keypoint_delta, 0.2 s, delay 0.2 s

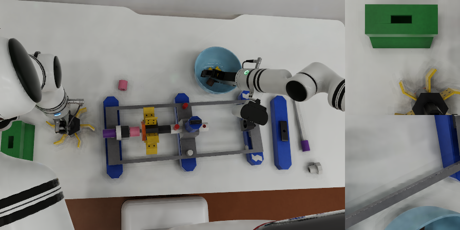R 261 825 323, -35 87 35, -91 -41 11, 47. L -141 780 166, -2 100 0, -4 0 100, 35. Camera 892, 16 96 23, 99 -17 0

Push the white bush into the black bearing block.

R504481496504502500495498501 L500500500500500504501500495
